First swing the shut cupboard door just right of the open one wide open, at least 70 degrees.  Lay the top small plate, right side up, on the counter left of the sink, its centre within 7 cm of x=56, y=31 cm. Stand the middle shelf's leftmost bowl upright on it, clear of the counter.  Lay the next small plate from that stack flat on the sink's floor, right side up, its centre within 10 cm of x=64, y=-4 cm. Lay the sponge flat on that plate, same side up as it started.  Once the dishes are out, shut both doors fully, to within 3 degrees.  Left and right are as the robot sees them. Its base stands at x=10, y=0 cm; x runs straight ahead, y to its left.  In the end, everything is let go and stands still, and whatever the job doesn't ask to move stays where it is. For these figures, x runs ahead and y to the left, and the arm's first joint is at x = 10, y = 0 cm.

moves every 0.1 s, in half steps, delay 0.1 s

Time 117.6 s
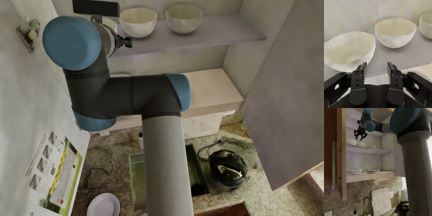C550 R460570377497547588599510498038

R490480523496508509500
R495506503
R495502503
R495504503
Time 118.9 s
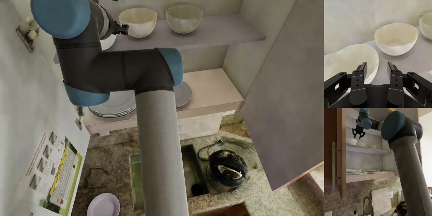C550 R458567384498550587598516492038

R500514527
R500514527
R501512529
R503514528
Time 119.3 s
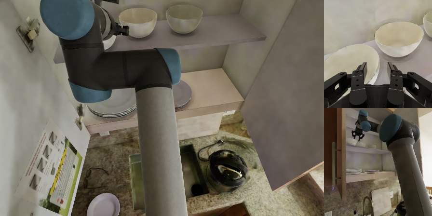C550 R458570389498550587598516492038

R503512528
R503514528
R503510523
R506506515
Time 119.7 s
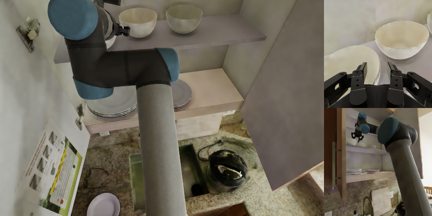C550 R457572393498550587598517492038

R505500506502500499462
R506500504502500499462
R505498502500500500463
R504496500500500500478
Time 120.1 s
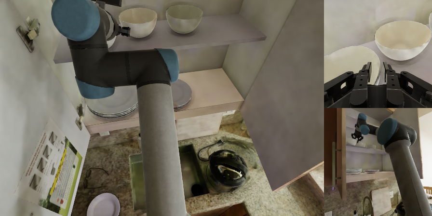C550 R457573395498550587598516493016

R504496500500500500491
R504498500502500499491
R504496498500500500491
R501496497
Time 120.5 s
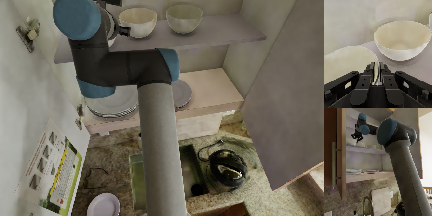C550 R458573395498550587598516493010

hold
hold
hold
R501490497
R501480493
